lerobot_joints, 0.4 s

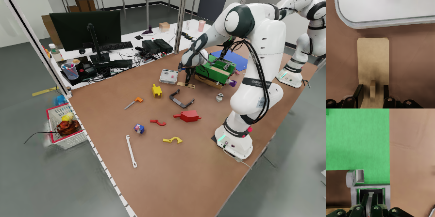R joints 53 30 -7 -93 4 121 32, 458 -25 162, 1 -2 -100, 23 -97 2, 8. L joints -18 24 -3 -127 2 150 -56, 514 340 21, 0 0 -100, 57 -82 0, 32. Camera -50 1170 752, 47 -48 -74, -66 -75 7
{"right_j1.pos": 53.3, "right_j2.pos": 30.1, "right_j3.pos": -7.3, "right_j4.pos": -92.7, "right_j5.pos": 4.0, "right_j6.pos": 121.3, "right_j7.pos": 32.4, "right_grip.pos": 9, "left_j1.pos": -17.7, "left_j2.pos": 24.4, "left_j3.pos": -3.2, "left_j4.pos": -126.9, "left_j5.pos": 1.8, "left_j6.pos": 150.3, "left_j7.pos": -55.9, "left_grip.pos": 36}

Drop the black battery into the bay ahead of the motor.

{"right_j1.pos": 53.2, "right_j2.pos": 29.2, "right_j3.pos": -7.1, "right_j4.pos": -93.0, "right_j5.pos": 4.2, "right_j6.pos": 120.9, "right_j7.pos": 32.2, "right_grip.pos": 0, "left_j1.pos": -17.7, "left_j2.pos": 24.4, "left_j3.pos": -3.2, "left_j4.pos": -126.9, "left_j5.pos": 1.8, "left_j6.pos": 150.3, "left_j7.pos": -55.9, "left_grip.pos": 36}
